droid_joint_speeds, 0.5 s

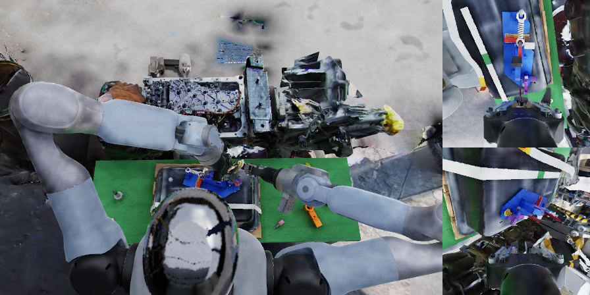R joints -110 -19 44 132 -49 -1 2, 362 -86 651, 43 70 -57, -18 68 71, 17. L joints 113 70 -79 -117 93 -25 -23, 297 -72 670, -11 -40 -91, 97 -24 -1, 2. Camera -28 -38 1726, 38 1 -92, 6 -100 1

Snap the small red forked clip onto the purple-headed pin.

[0.00, 0.00, 0.00, 0.00, 0.00, 0.00, 0.00, 0.83, 0.06, 0.05, 0.03, 0.02, 0.04, 0.00, 0.06, 1.00]
